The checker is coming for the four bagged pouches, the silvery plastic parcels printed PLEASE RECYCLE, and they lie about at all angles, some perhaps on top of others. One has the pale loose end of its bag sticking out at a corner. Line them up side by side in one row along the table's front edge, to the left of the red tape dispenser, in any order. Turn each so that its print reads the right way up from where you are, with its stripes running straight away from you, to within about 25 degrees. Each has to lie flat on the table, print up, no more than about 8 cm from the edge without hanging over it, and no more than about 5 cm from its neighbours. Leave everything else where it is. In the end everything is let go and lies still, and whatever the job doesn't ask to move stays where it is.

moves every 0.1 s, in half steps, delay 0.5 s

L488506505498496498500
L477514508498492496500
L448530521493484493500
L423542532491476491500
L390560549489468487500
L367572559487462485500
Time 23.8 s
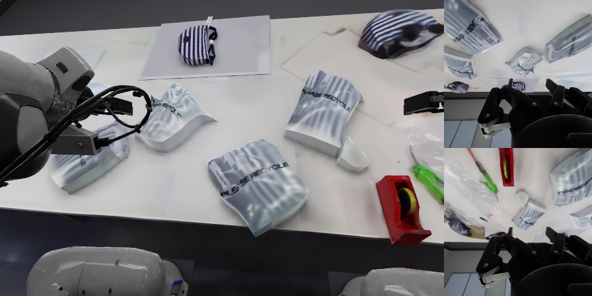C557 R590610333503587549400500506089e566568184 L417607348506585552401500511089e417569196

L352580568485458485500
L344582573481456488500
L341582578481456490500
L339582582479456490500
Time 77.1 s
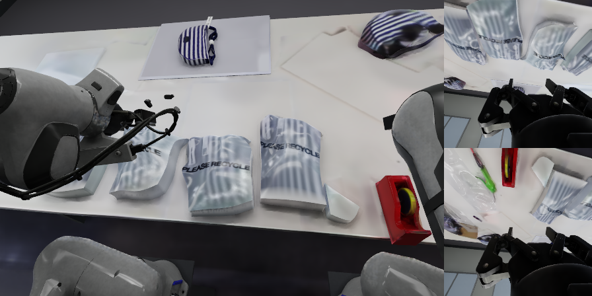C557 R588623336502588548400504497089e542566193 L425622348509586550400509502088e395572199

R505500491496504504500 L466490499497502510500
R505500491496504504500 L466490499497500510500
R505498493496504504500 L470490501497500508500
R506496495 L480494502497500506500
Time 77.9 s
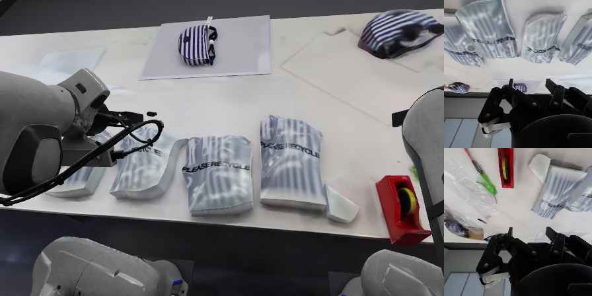C557 R590620334503587549400501505089e538570192 L419618348508585553401502511088e394576196

L502502504
hold
hold
L502498502
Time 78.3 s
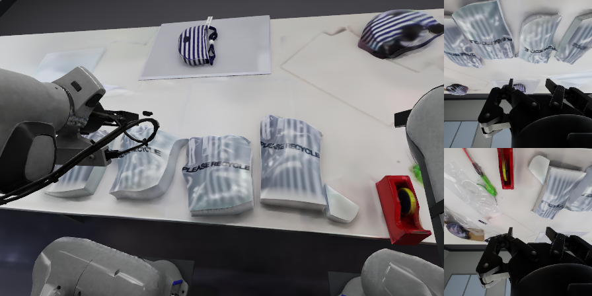C557 R590620333503587549400500507089e537570192 L417617348506585552401500511088e394575196

L504498502
L504498500
L504498500
L504498500
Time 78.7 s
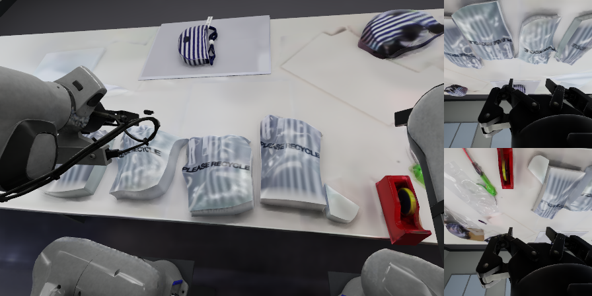C557 R590619333503587549400499506089e537570192 L416618348506586551401500511088e395574197

L504498500
L504498500
L504498500
L504498500
L504498500
L504498500
hold
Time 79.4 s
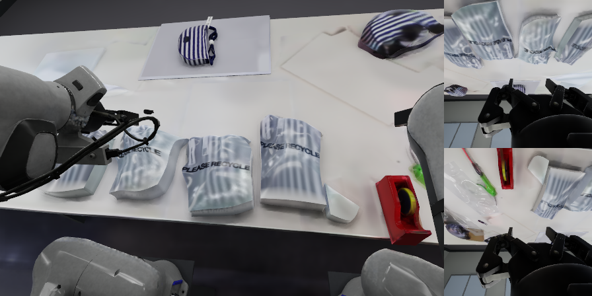C557 R590619333502587548400499506089e538570193 L416617348505586551401500511088e395574197

hold
hold
hold
hold
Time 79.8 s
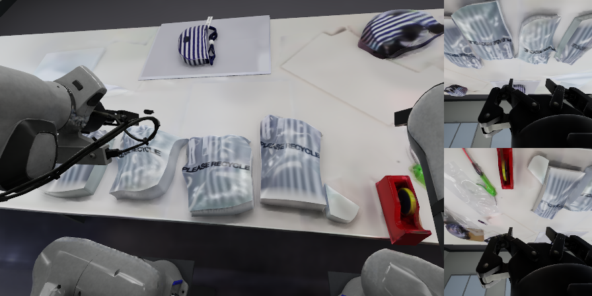C557 R590619333502587548400499506089e538570193 L416617348505586551401500511088e395574197

hold
hold
hold
hold
